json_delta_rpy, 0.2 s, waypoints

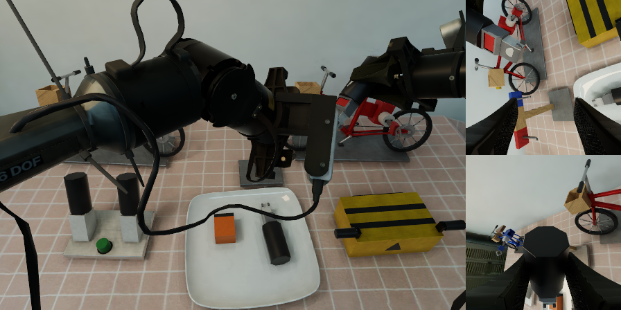R 426 -189 281, 63 62 -46, 9 -65 -75, 36. L 351 -64 237, 51 -48 -71, -75 16 -64, 57. Camera 15 16 541, 70 1 -72, 0 -100 -2

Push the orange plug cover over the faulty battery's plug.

{"right": {"position": {"x": 0.0, "y": -0.1, "z": -0.1}, "rotation": {"roll": -0.1, "pitch": 0.1, "yaw": 0.0}, "grip": 0.00}, "left": {"position": {"x": -6.1, "y": 16.0, "z": -8.4}, "rotation": {"roll": -4.1, "pitch": 4.0, "yaw": 11.7}, "grip": 0.59}}
